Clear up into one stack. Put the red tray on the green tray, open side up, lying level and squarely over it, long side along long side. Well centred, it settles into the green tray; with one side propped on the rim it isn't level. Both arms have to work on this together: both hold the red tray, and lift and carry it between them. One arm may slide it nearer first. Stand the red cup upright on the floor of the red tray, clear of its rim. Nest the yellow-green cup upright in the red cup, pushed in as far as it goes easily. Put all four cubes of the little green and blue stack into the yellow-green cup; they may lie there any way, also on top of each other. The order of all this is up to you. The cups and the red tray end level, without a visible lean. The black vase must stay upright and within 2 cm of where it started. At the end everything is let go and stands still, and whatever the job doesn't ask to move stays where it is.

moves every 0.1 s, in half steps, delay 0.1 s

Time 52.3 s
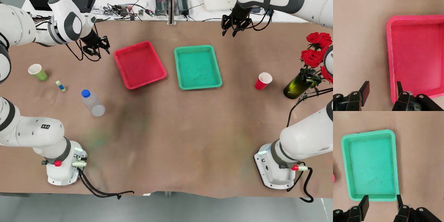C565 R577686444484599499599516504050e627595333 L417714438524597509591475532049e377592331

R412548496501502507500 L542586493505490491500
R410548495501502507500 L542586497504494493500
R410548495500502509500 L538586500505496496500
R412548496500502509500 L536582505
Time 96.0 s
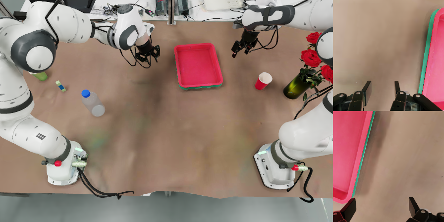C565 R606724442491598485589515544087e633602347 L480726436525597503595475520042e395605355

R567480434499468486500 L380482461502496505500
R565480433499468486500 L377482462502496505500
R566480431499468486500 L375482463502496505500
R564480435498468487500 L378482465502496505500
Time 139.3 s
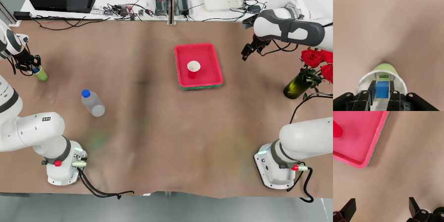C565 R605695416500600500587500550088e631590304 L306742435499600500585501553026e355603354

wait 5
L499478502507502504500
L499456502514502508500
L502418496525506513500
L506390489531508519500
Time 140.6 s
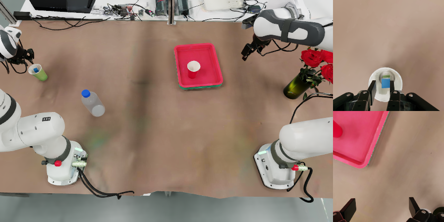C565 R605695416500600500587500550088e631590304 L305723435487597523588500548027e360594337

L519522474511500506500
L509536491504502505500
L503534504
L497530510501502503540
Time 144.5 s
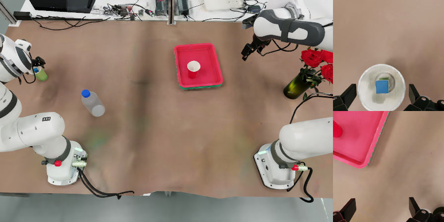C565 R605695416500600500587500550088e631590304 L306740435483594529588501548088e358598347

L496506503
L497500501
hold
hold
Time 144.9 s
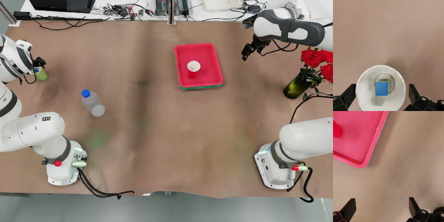C565 R605695416500600500587500550088e631590304 L306741436483594529588501548088e357599349

hold
hold
hold
hold
hold
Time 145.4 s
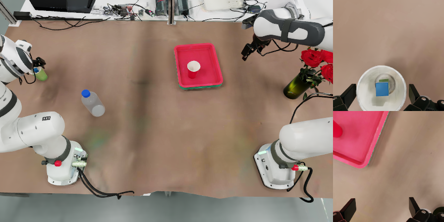C565 R605695416500600500587500550088e631590304 L306741436483594530588501547088e357599349

hold
hold
hold
L500500500500500500460
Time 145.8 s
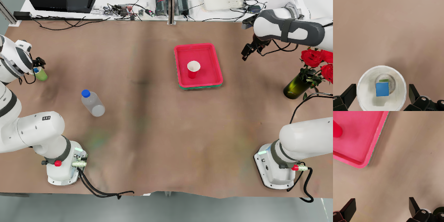C565 R605695416500600500587500550088e631590304 L306741436484594530588501547088e357599348

L500500500500500500460
L500500500500500500460
L500500500500500500460
L501500498500500500460
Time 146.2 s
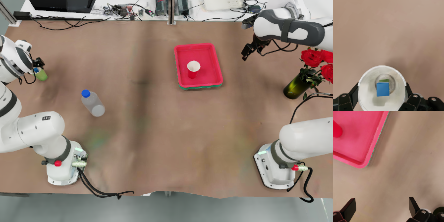C565 R605695416500600500587500550088e631590304 L306741436484594530588501547073e357599348

L501500498500500500460
L501500498500500500460
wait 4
L499474497
L499450497
L519414499
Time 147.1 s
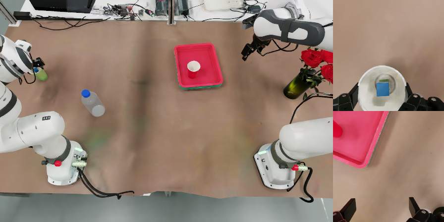C565 R605695416500600500587500550088e631590304 L305740436483594530588501547073e357599347

L543386496
L574396492499504497490
L595416483498508495490
L603444473497512496490
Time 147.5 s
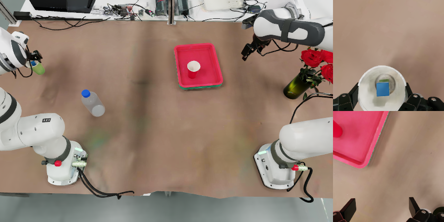C565 R605695416500600500587500550088e631590304 L310727439483593532590501543073e361595339

L606468470497512496490
L608480471496512498490
L606484475496512498490
L607486478496512498490
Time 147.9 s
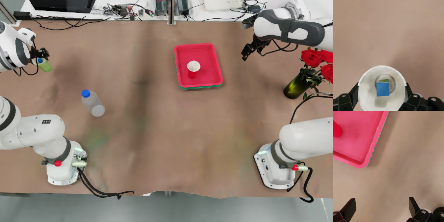C565 R605695416500600500587500550088e631590304 L324722438486593534593501536073e364592330

L605484477496510498490
L603484478496510498490
L603484478496510498490
L603484478496510498490
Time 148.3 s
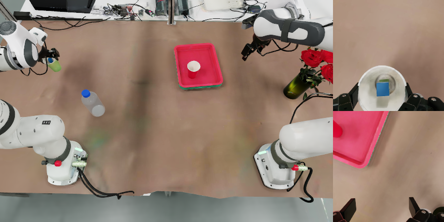C565 R605695416500600500587500550088e631590304 L339721438490593535596500528073e367591325

L600484478496510500490
L600484478496510500490
L600484478497510501490
L597484479497510501490
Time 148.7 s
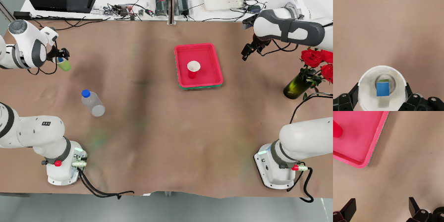C565 R605695416500600500587500550087e631590304 L354719437493593535598500520073e369590322

L597484479497510501490
L597484479497510501490
L594484480497510501490
L596486481497510501490
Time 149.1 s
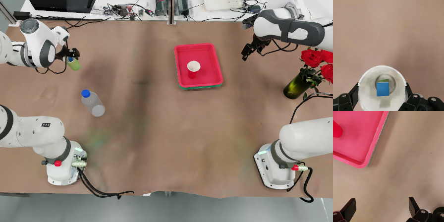C565 R605695416500600500587500550087e631590304 L369717437496593536599500512073e371590319

L596486481497510501490
L594486482496510503490
L594486482496510503490
L594484484496510503490
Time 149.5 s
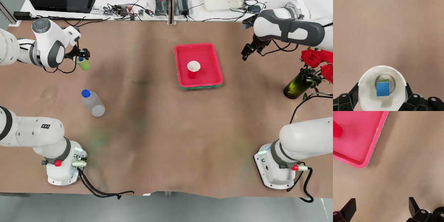C565 R605695416500600500587500550087e631590304 L384716436499593536600500503073e373590317

L592482490497508501490
L592482492497508501490
L594482493497508501490
L593484495496508503490
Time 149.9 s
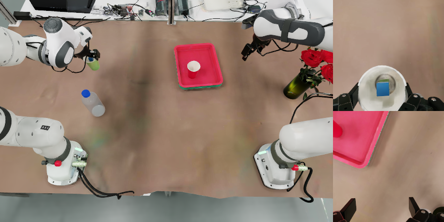C565 R605695416500600500587500550087e631590304 L399715434502593536600500495073e375590316

L595484496496508503490
L597486497496510503490
L595490501495510502490
L597494502495510502490
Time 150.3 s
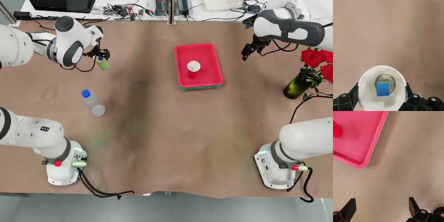C565 R605695416500600500587500550087e631590304 L413712433504593536599500487073e376590316

L597496504495508502490
L597496504495508502490
L597496504496508503490
L597496504496510503490
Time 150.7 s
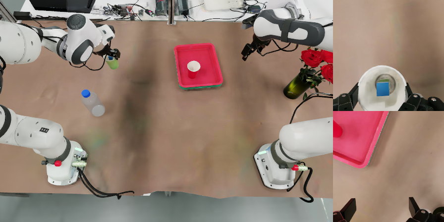C565 R605695416500600500587500550087e631590304 L428710433508593535598500480072e378590319

L597496504496510503490
L597496504496510503490
L596496506496508503490
L596496506496508503490
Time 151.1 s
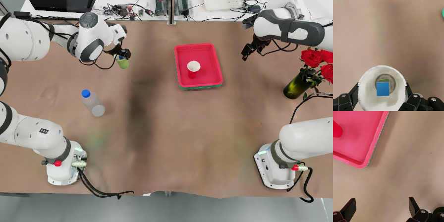C565 R605695416500600500587500550087e631590304 L442709432511593534596499471072e380591323

L597496509498508504490
L598496507497508505490
L597496509497508505490
L599496510498508504490
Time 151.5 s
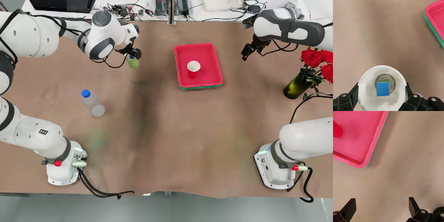C565 R605695416500600500587500550087e631590304 L457707431513593534593500464072e383592328

L599496510498510504490
L596498510498508504490
L596498510498508504490
L598496511498508504490
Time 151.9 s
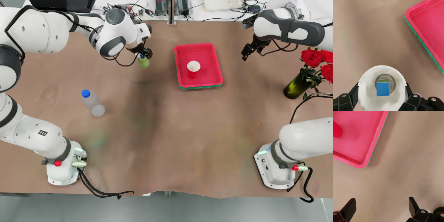C565 R605695416500600500587500550087e631590304 L472706431516593532590499457072e386594334

L598496511497508505490
L600498512497508505490
L599498514498508504490
L599498514500508504490
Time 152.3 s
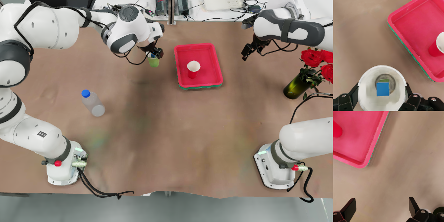C565 R605695416500600500587500550087e631590304 L486704430519593530586499450072e390596340

L598500516500508504490
L599500514500508504490
L598500516500508504490
L600500517500508504490
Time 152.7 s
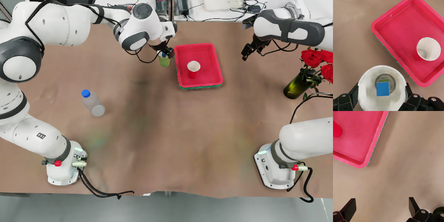C565 R605695416500600500587500550087e631590304 L501702429521593529582499443072e395600346

L602500518500508504490
L601500520502510505490
L601500520502512505490
L601502520501514507490
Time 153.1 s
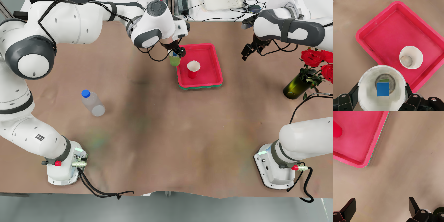C565 R605695416500600500587500550087e631590304 L513701429523593527579498438072e400605351

L601504520501514507490
L594510523502512505490
L584516524502510505490
L572522527503506506490
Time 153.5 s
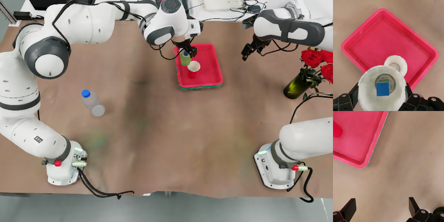C565 R605695416500600500587500550087e631590304 L529700428526594524573498432072e409613356

L558522527503504506490
L548520525503504506490
L533516524503502506490
L521518525505500507490
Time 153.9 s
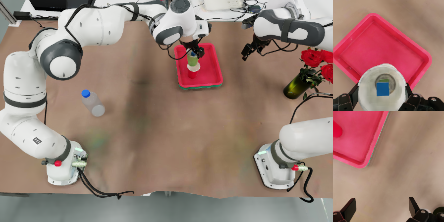C565 R605695416500600500587500550087e631590304 L538702429527594523570497429072e414620359

L512520524505498507490
L507524522505498507490
L505526521505498507490
L504526522505498507490
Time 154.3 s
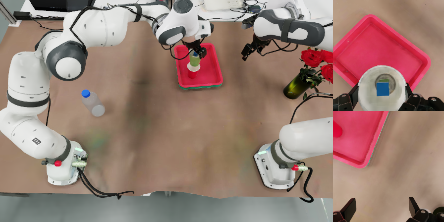C565 R605695416500600500587500550087e631590304 L540703430527594522570496429072e417623361

L502524522507498508490
L500518521507498508490
L500514518507498508490
L498510517507498508490
